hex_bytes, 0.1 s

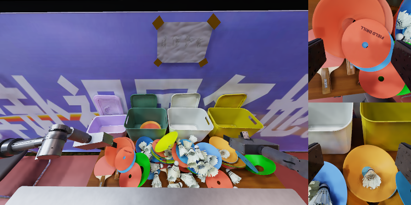R 446 526 352, 1 63 78, 100 2 -2, 78. L -262 566 325, 23 92 31, 97 -25 2, 70. Base. Camera 793, 0 61 79, 100 1 0

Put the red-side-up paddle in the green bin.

8008008008008008000006CB7328598898468371A6800800800
